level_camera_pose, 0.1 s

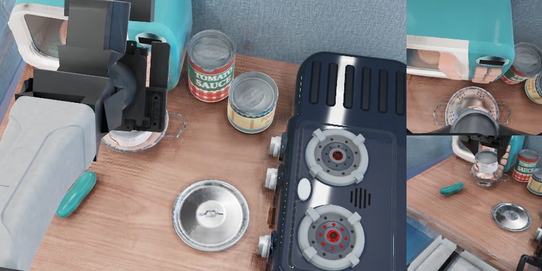R -96 700 415, 9 77 63, 99 -2 -11, 63. Camera 793, 0 88 48, 100 0 0
R476675354509577563599498489063

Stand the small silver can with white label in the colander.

R476675358508579561600498490022
